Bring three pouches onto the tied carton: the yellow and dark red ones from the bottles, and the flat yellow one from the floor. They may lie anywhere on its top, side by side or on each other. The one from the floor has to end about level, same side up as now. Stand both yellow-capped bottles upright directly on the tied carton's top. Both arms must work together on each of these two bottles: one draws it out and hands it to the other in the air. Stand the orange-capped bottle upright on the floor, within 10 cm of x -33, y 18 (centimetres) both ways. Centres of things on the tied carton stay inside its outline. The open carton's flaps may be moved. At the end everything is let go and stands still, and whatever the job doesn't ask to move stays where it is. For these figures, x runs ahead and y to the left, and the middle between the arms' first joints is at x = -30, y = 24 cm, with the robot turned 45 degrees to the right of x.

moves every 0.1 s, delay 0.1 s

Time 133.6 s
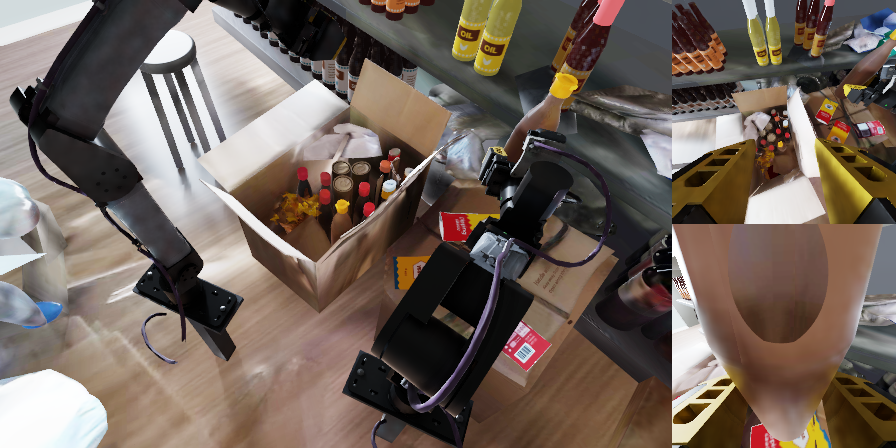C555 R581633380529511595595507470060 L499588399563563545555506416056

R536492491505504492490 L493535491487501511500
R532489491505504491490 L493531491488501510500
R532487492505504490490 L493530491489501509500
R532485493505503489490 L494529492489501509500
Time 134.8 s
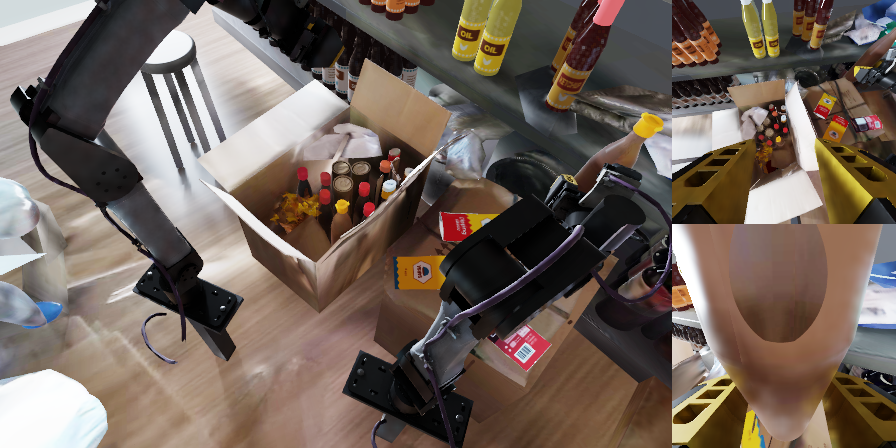C555 R615644371545512589588509454060 L498591398561567542554504416056

R537498491501504490490 L496524494491501508500
R531497492501504490490 L496524494491501508500
R525505492500503491490 L497523495492501507500
R520509493499502491490 L497523495492500507500
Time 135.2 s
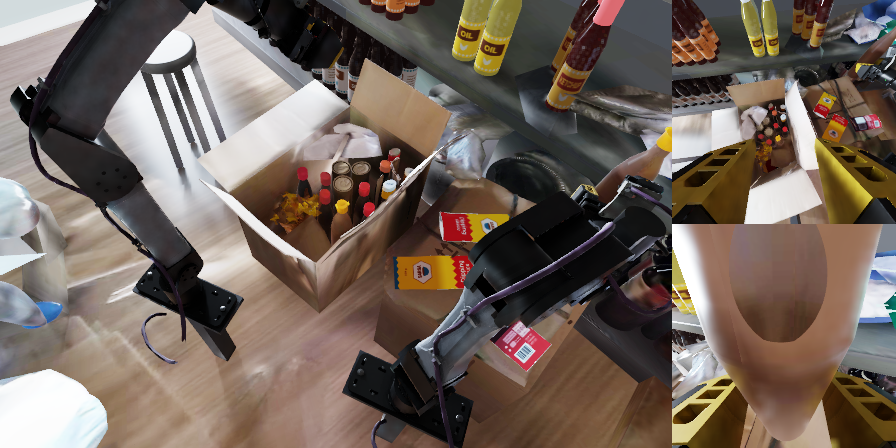C555 R625648369549513586586508450060 L498591398561567542554504416056

R519511493499501491490 L497523495492500507500
R518510493499501492490 L497523495492500507500
R513501495500500491490 L497523495492500507500
R508496497500500490490 L497523495492500507500
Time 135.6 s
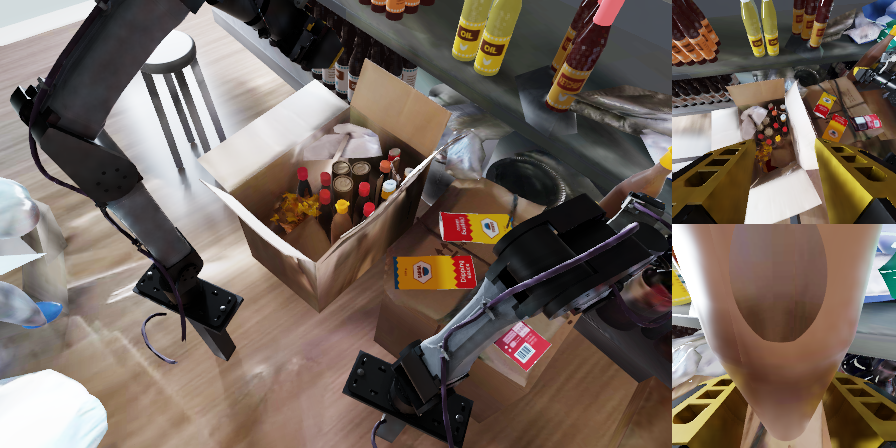C555 R631658366551516584584509447060 L498592398561567542554504416056

R504494499500499490490 L497520496493500507500
R503495499500498490490 L498515497494501505500
R503498498500499491490 L500511498496501503500
R503499498499499492490 L501508499497500502500
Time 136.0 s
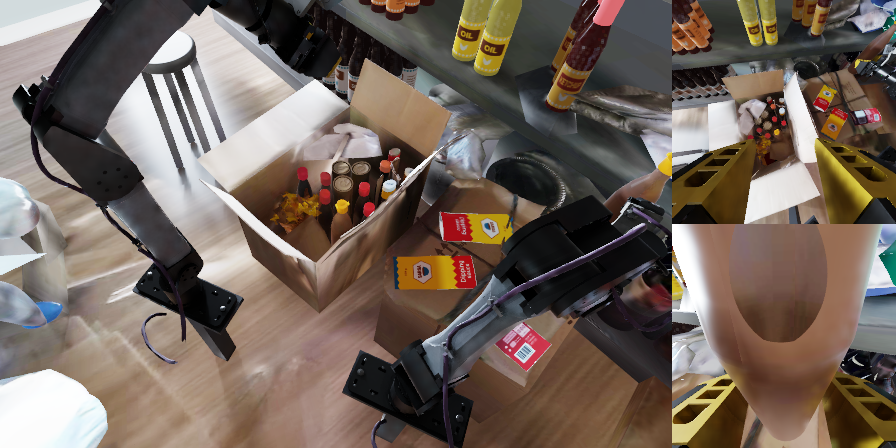C555 R632660366551516584584508447060 L496595396558572539553502415056

R503497497499499492490 L500506500498500502500
R503496497499499492490 L500505500
R503497497500499492490 L500505500
R503495498500499492490 L500505500
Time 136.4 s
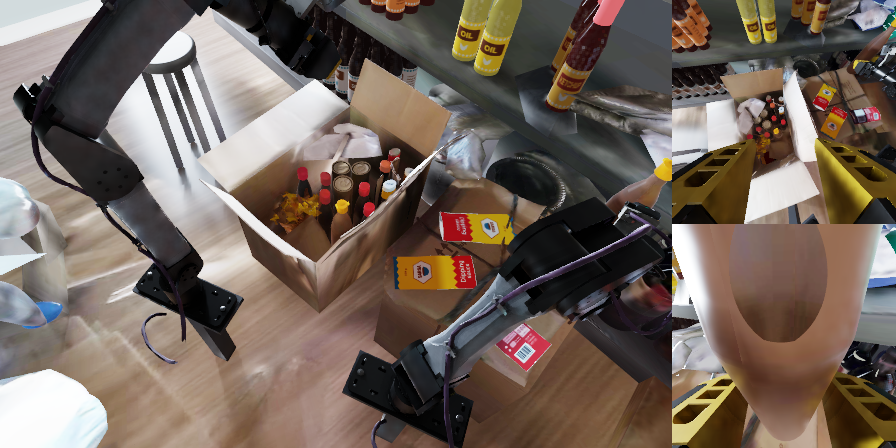C555 R632663366551517584584507447060 L496596396558572538553502415056

R502493498500499492490 L500505500
R502490499500499492490 L500505500
R502488499500499492490 L500505500
R501488499500499492490 L500505500
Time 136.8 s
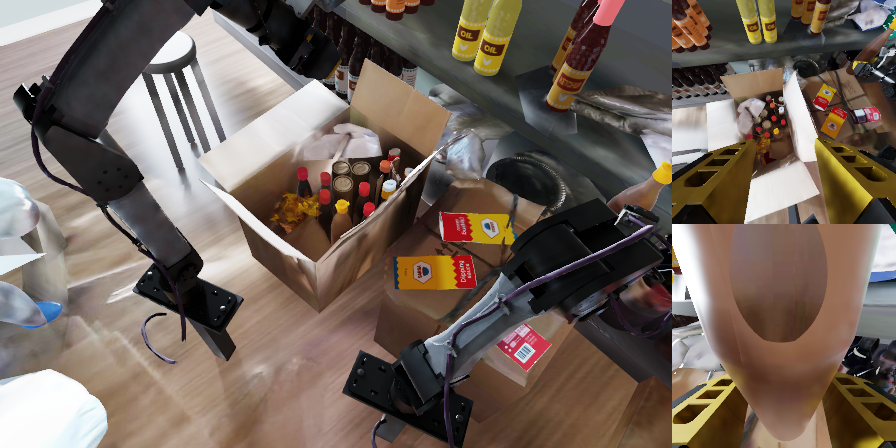C555 R633665366551517584584507447060 L496596396558572538553502415056

R501489498500499492490 L501505500
R501489498500499493490 L501504500
R501489498500499493490 L501503501
R501489498500499493490 L501502501
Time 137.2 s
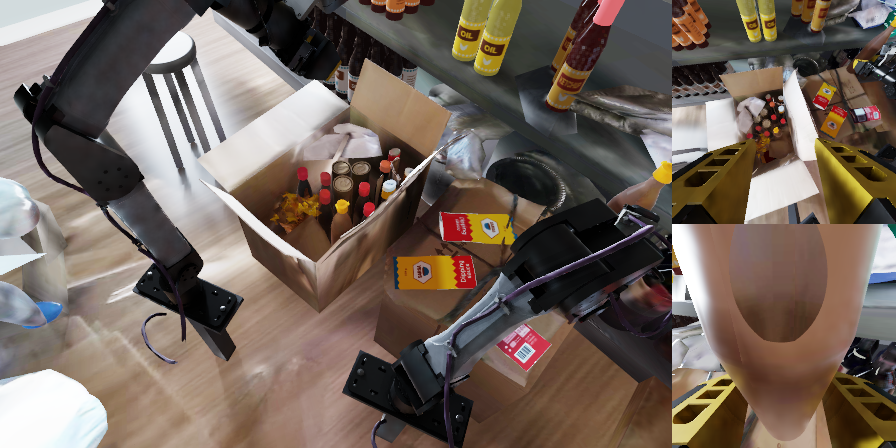C555 R633665366551517584584507447060 L496596396557573538553502415056

R501489498500499493490 L501502500
R501489498500499493490
R501489499501499493490
R500490500501499494490
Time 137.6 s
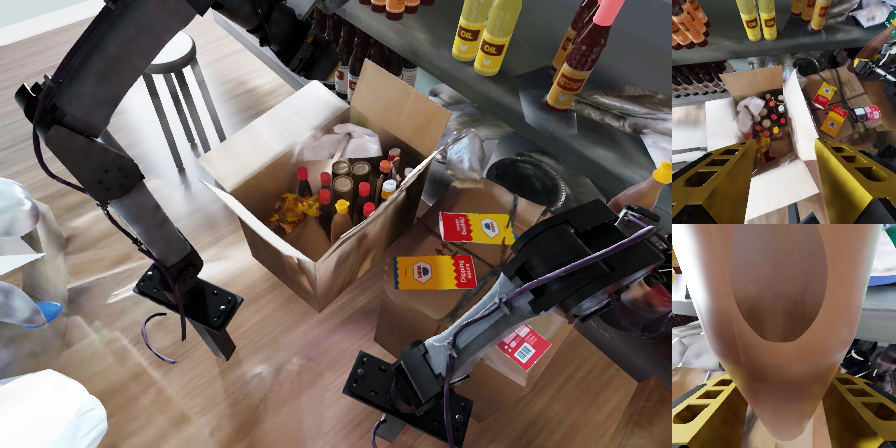C555 R633664365552516584585505447060 L496597396557573537553502415056

R499493500501499496490
R499496500
R499497500
R500498499
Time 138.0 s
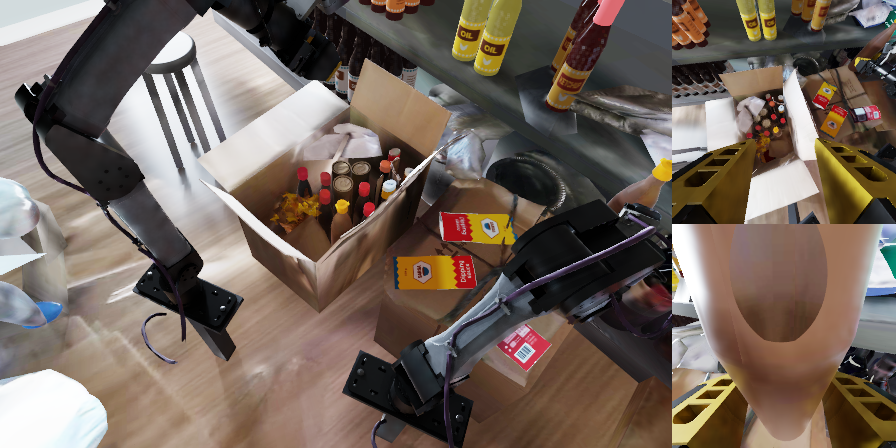C555 R633662365551514585585502448060 L496597396557573537553502415056

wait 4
R500507500
R500517500499500499490
R500526499498500499490
R499535499497500500490
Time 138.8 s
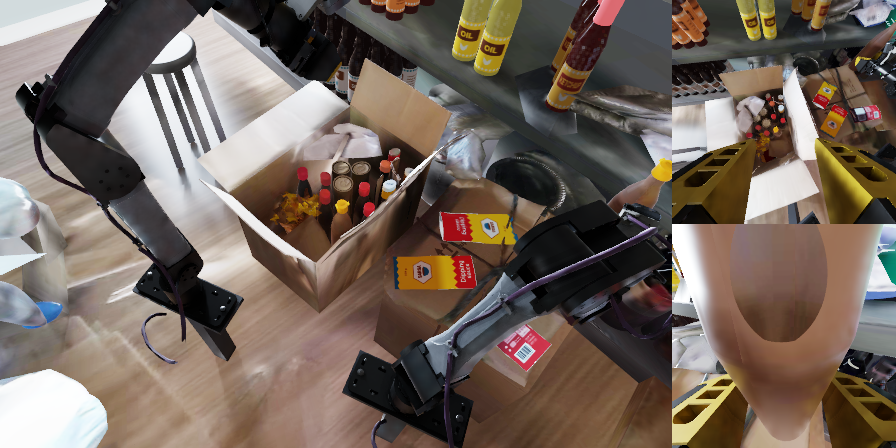C555 R634663365551512585586500448060 L496597396557573537553502415056

R498533499
R498527499
R498521499
R499518499
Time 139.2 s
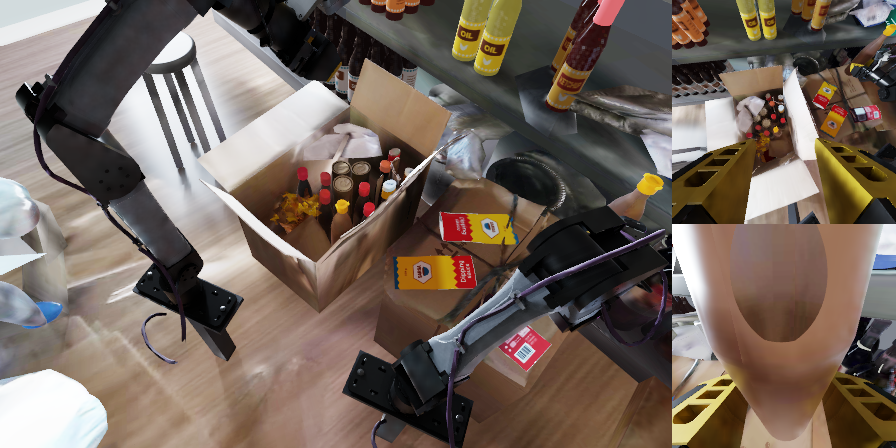C555 R633673365551514585586500448060 L496597396557573537553502415056

R499520499498501502490
R499523499497501505490
R499528499496501507490
R499534499495501509490
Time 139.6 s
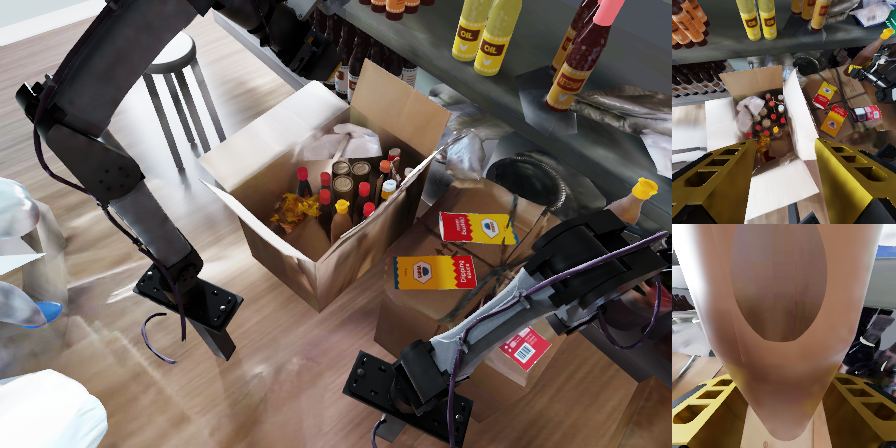C555 R633675365551513585586499449060 L496597396557573537553502415056

R498535498495501510490
R497535497494502510490
R496534496494502511534
R496534496494502511534
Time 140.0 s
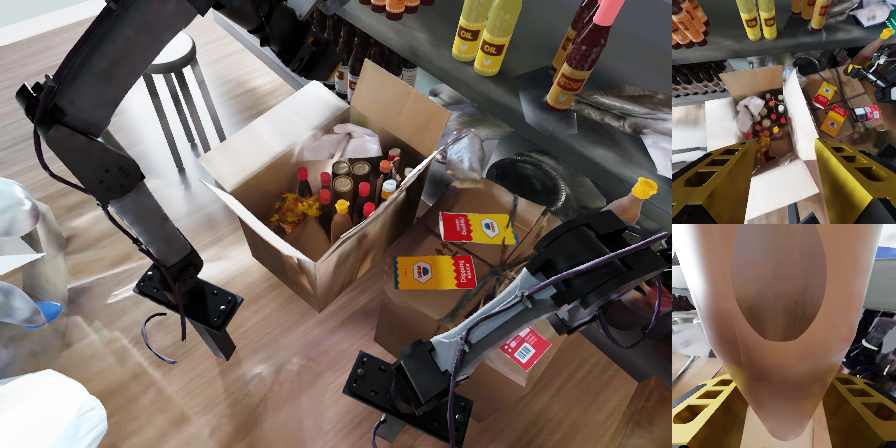C555 R634675366550512586586498450062 L496597396557573537553502415056

R496534496494502511529
R492543494493502514500
R491548493492502517500
R491550493492502518500
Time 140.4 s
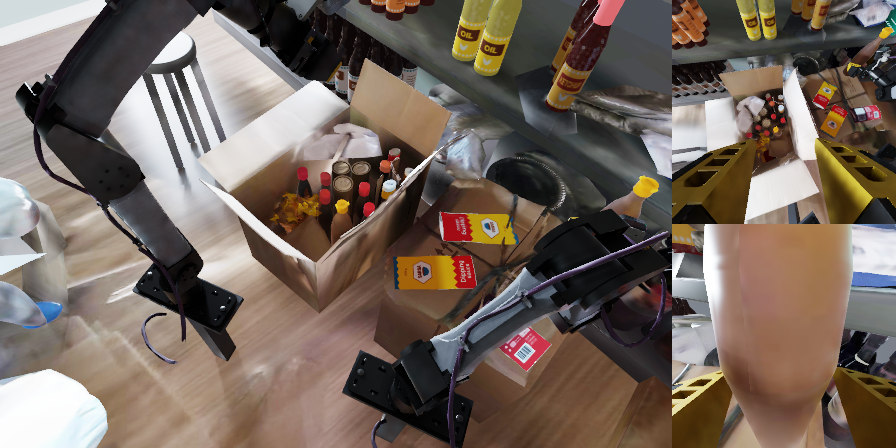C555 R636671367551506586586494450092 L496597396557573537553502415056

R490551493491502518500
R490551493491502518500 L501511503499495500488
R490552493491502519500 L503523506499490500488
R486544487491502519500 L505533509500484500494
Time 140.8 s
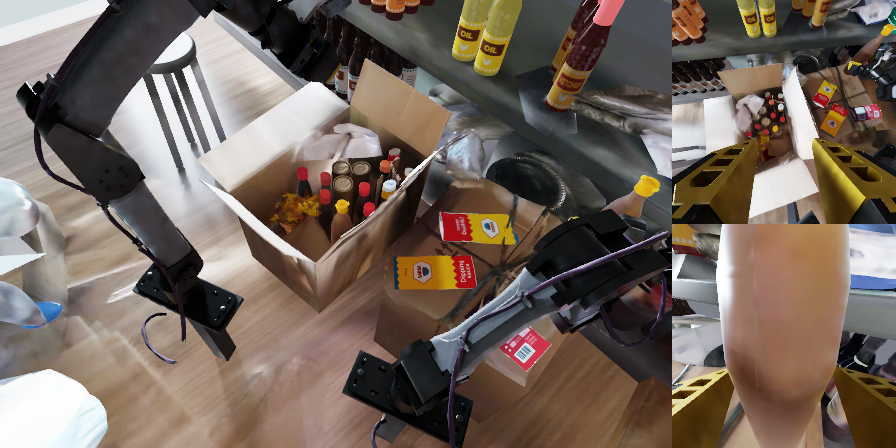C555 R636670367551506586586493450092 L497601396555576536554500416048

R482537480491503518500 L506527512504479497500
R479533476491502518500 L505513515508478494500
R475524473491502518500 L504510519509476492500
R474516474491501517500 L504513521509475492500
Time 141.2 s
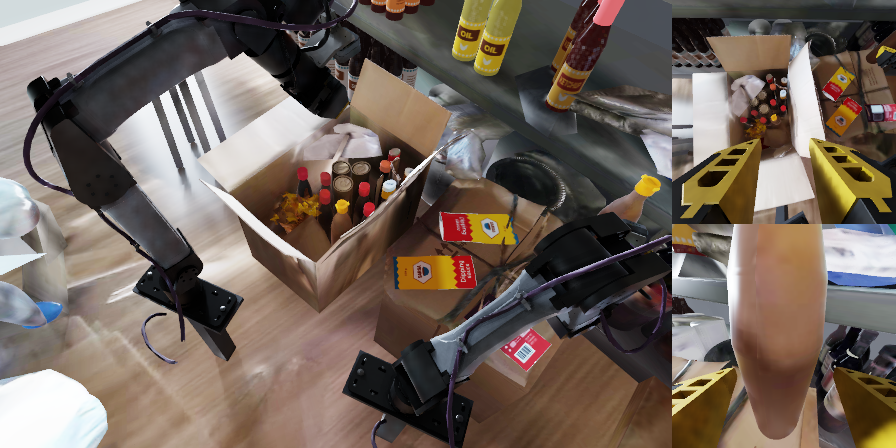C555 R635669363552507585585493448092 L498618396544581538565501424044

R472519476491501518500 L504514519509476493500
R469524479491500520500 L505517519509477493500
R466530481490499522500 L505518519509478493500
R464532482490499523500 L505522519508478493500
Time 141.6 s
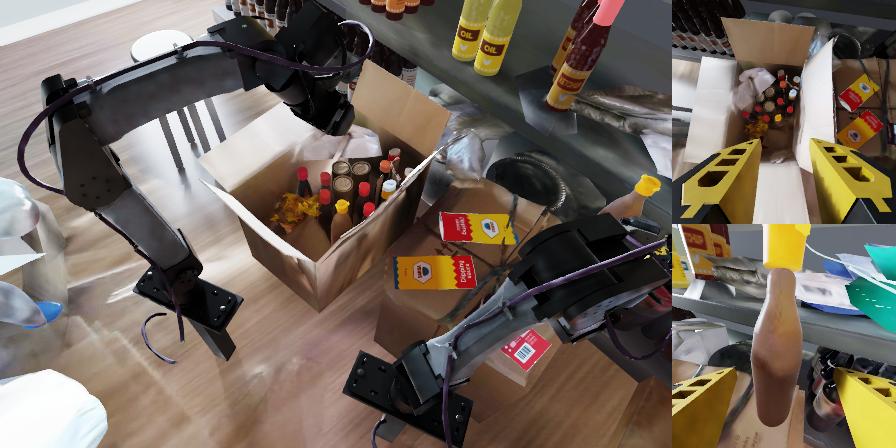C555 R631659357553504585585489448092 L500629398535581547578503437044

R469535485491500522500 L504512517508482493500
R464534488491499522500 L506515517507484494500
R457533490491498523500 L506522517507485495500
R450528491491497524500 L506533515506485496500
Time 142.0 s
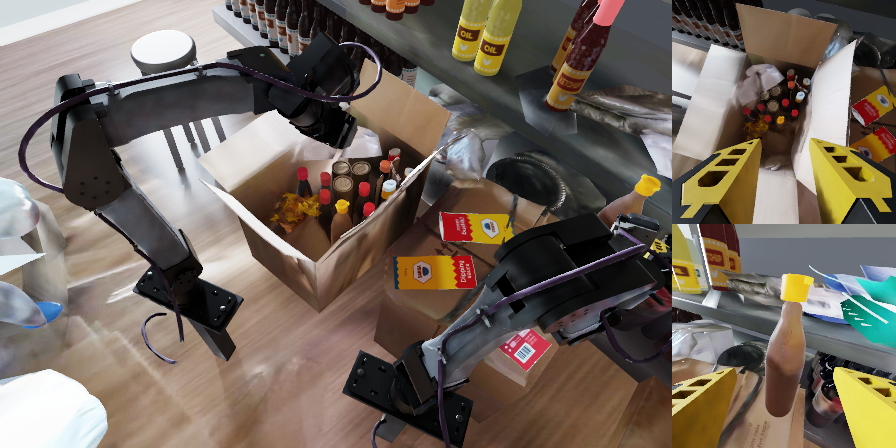C555 R626653355552504585585487449092 L500637400530579553585503448044

R457530493491498523500 L505526513505487497500
R457532495491498523500 L506523513506489496500
R454538496490497525500 L506523514507490495500
R448537497490496526500 L504532512506490496500
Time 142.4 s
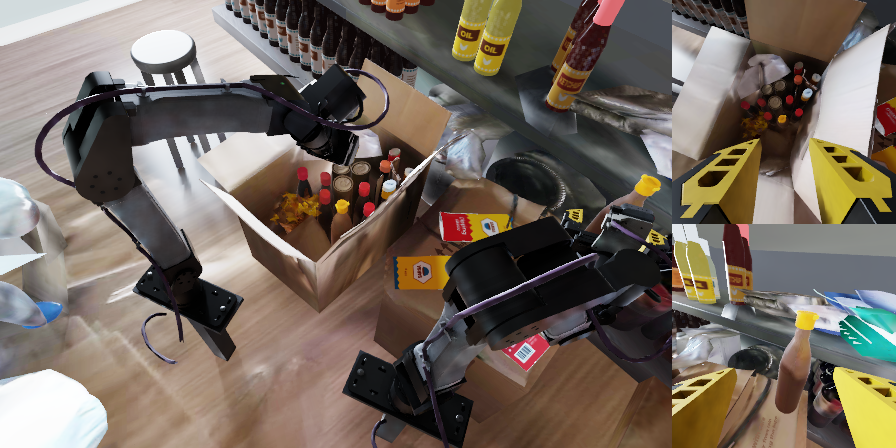C555 R616643352550503586586486451092 L501651402524580556590503457044

R456538497490497525500 L504525511506491497500
R456539497490497525500 L506524511506493496500
R455543497489497527500 L506525511507494495500
R449541497488496528500 L504532510507495496500
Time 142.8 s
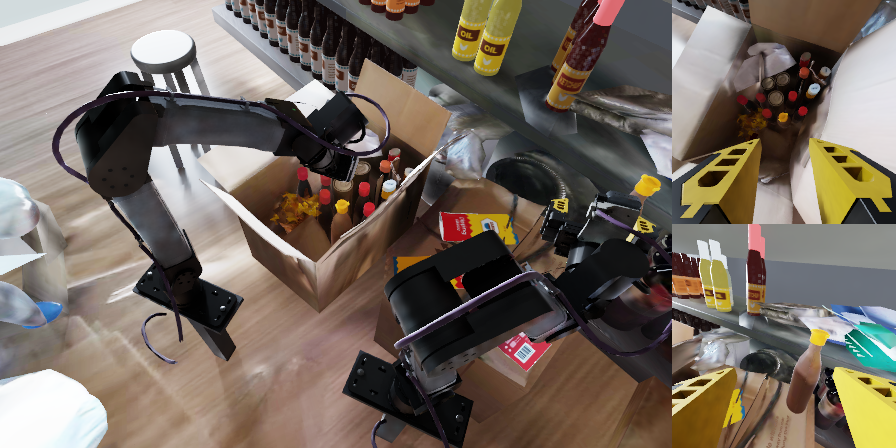C555 R606635352547501588587485454092 L501663402520580557592504462044

R458544497488497527500 L504526509506496497500
R459547497488497527500 L506524509506496496500
R459553498487497528500 L507524510507497495500
R453549499487496528500 L505532509507497495500
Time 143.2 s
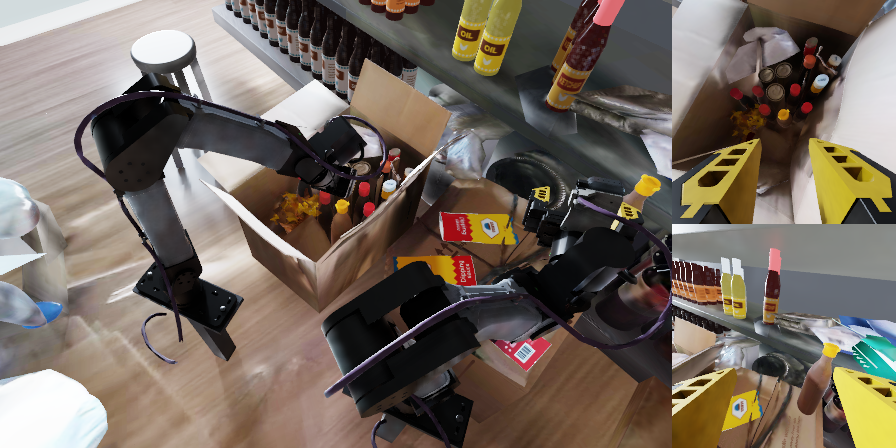C555 R595627352542500591589484458092 L500675403519580557593504463044

R461550498487497527500 L504526509506497496500
R463553499486497527500 L506524511507497496500
R463555500485497528500 L509523514507497495500
R458550501486496527500 L507531514507497496500
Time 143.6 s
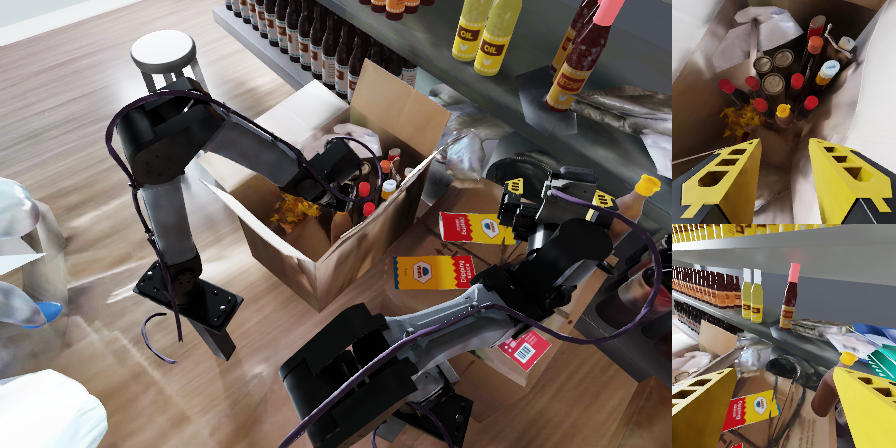C555 R583622353535501594593484466092 L500687403520580557593504463044

R467548499486499525500 L504525512506497497500
R469549500486499524500 L506524514506497496500
R468550502485498524500 L509524519507498495500
R462545503485497523500 L508531521506498496500
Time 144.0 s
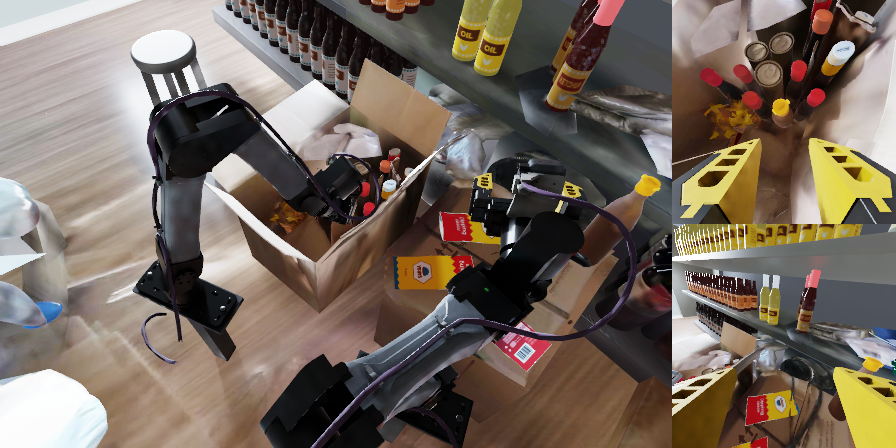C555 R570619354527501596595486474092 L501699403520579557593503463044

R472545501485499521500 L505525519506498497500
R474546502485499520500 L506516518506498496500
R473546504484499519500 L510510519506499495500
R464544507484496518500 L510512520506499496500
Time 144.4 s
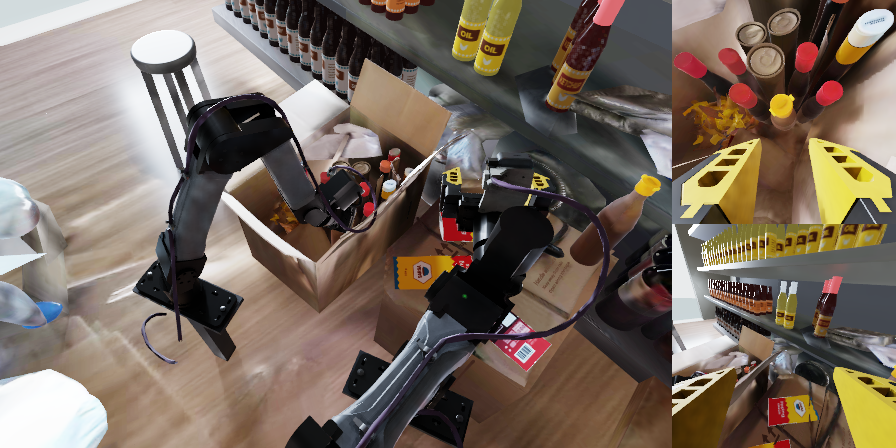C555 R557617356517500598598489483092 L501710406519579558594503465044

R475546504483499516500 L509510517505499497500
R478545503483500514500 L510504512504500498500
R476544505483500513500 L510496510504501497500
R467543508483498512500 L510492510504501497500
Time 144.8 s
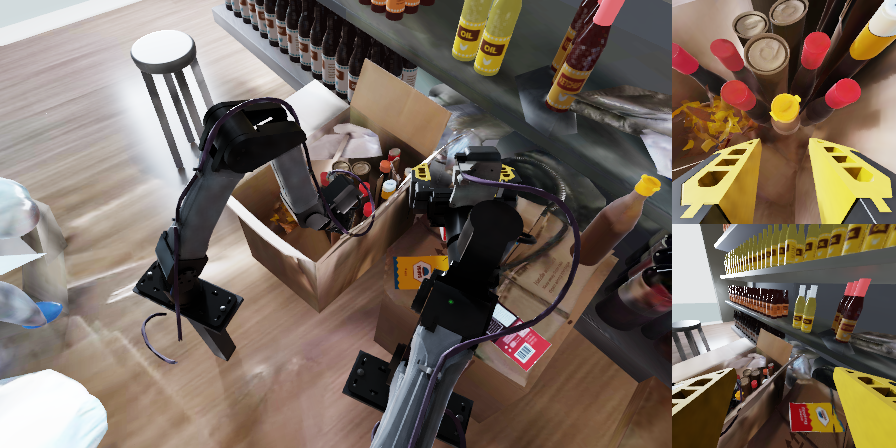C555 R545616358506498600599492494092 L501715408518578559594504466044

R478544506482500510500 L509493509504500497500
R482543506482502508500 L508494508504500498500
R481541507483502506500 L508494508503500498500
R469539510483498505500 L508494508503500498500
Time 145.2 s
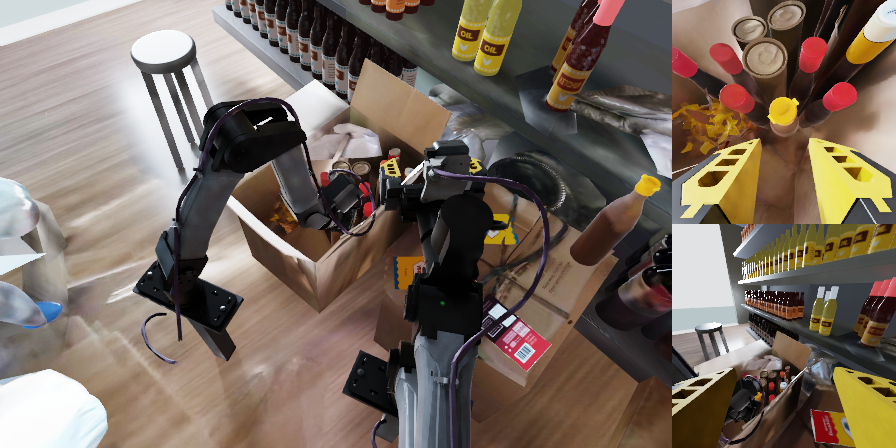C555 R533615360496497600600496504092 L502714408519578560594503466044

R479540509483500504500 L507494508503500498500
R482539514484502502500 L507495507503500498500
R482538516485502501500 L506495507503500498500
R477537517486500501500 L506495507503500498500
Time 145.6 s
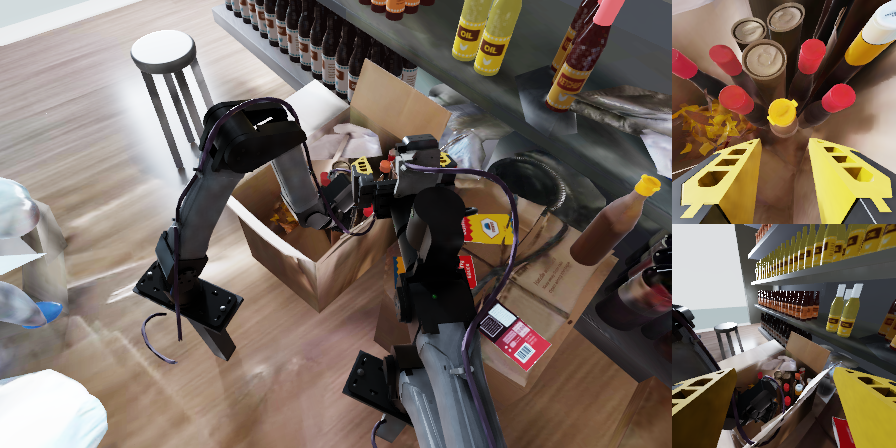C555 R522615363487498599599498513092 L502714409519578560594503466044

R481536515486501500500 L506495507503500498500
R491533510487503499500 L506495507503500498500
R497533511488504499500 L506495507503500498500
R500536513487504499500 L506495507503500499500
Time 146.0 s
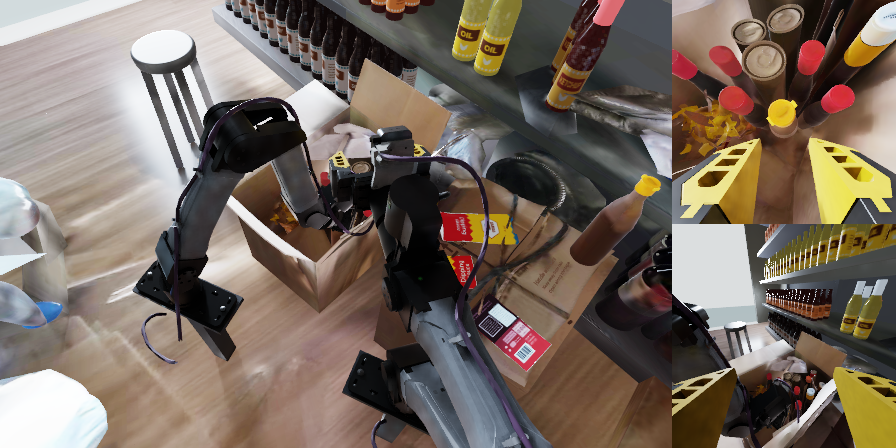C555 R514616367482498598598499518092 L502714409520577560594503465044

R499539514486504498500 L504497506
R499541513485503498500 L501499504
R500539511486503498500 L498500502
R500539510486503498500 L498500502
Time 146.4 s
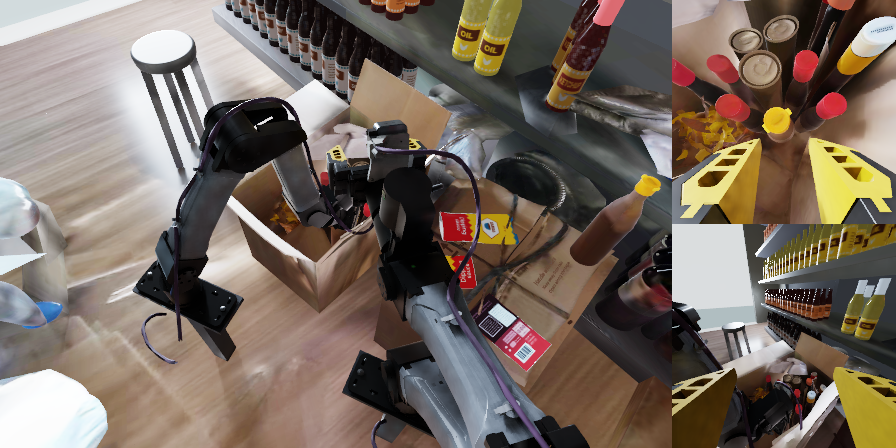C555 R513618371483499598598499517092 L504713410522576561594502465044

R499538509486503498500 L498500502
R499539509486503498500 L498500502
R500538507486503498500 L498500502
R501538504485503498500 L498500502
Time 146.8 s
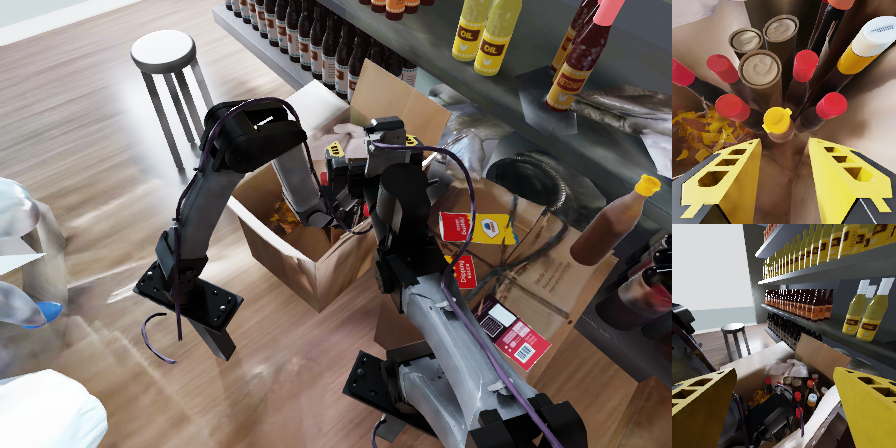C555 R513618374483498598598499517092 L504713410522576561594502465044

R501538502485503498500 L498500502
R501539501485503498500 L498500502
R501541501484503498500 L498500502
R501542501484503498500 L499499502
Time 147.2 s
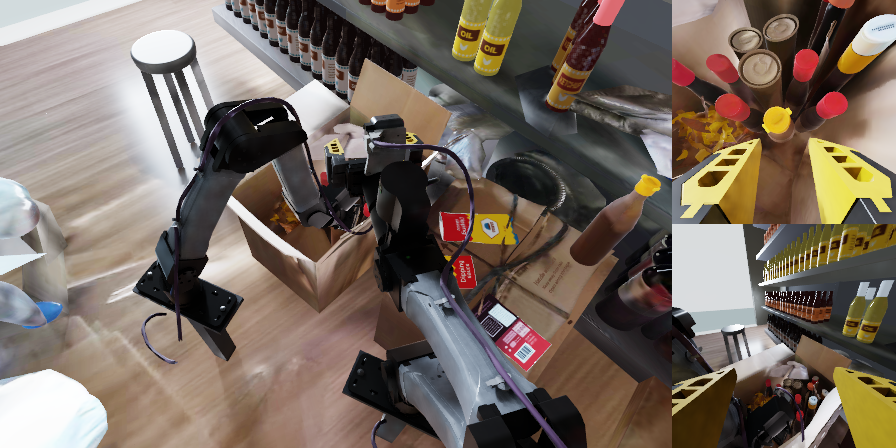C555 R512617374483497598598499517092 L504713410521576561594502465044

R501542501484503498500 L499499502
R501542501484503498500 L499499502
R502543502483503498500 L499499501
R502543501483503497500 L499499501
R502543502483503497500 L499499501
R501544502483503497500 L499499501
R501543501483503497500
R502543502483503497500
